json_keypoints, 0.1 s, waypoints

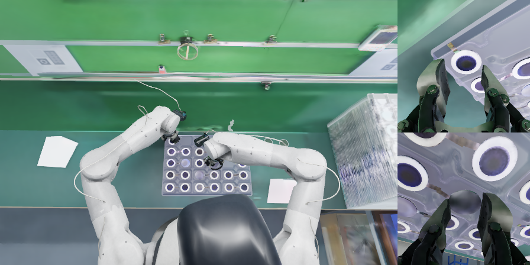R 385 -41 28, 3 2 -100, 52 -86 0, 36. L 500 169 32, 3 -1 -100, -52 -86 -1, 43. Camera 70 37 1108, 40 0 -92, 0 -100 0
{"right": {"points": [381.7, -43.1, 148.0, 370.8, -17.4, 28.1, 399.6, -65.0, 28.2]}, "left": {"points": [496.1, 170.1, 151.5, 483.6, 141.6, 31.3, 516.3, 195.7, 31.7]}}

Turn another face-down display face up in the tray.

{"right": {"points": [382.2, -42.4, 154.0, 373.6, -19.8, 34.0, 398.4, -60.8, 34.1]}, "left": {"points": [496.2, 170.4, 156.1, 484.3, 142.1, 36.1, 516.0, 195.1, 36.4]}}
